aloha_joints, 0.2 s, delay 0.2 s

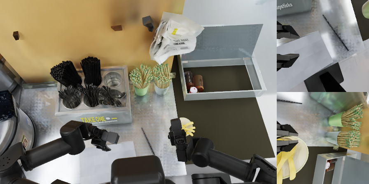R joints -8 -66 46 -136 -76 22 -61, 368 -211 157, 73 -1 -68, 10 -99 12, 11. L joints -57 63 -82 -129 7 37 -58, 308 133 146, -11 -36 -93, -94 35 -3, 41. Camera -28 -10 1388, 45 -2 -89, -7 -100 -1
[-0.997, 1.105, -1.435, -2.253, 0.118, 0.654, -1.009, 0.38, -0.146, -1.145, 0.799, -2.368, -1.333, 0.379, -1.070, 0.11]

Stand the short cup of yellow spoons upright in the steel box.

[-1.133, 0.653, -1.608, -1.889, -0.126, 0.394, -1.208, 0.38, -0.283, -1.221, 0.630, -2.243, -1.532, 0.489, -0.938, 0.00]
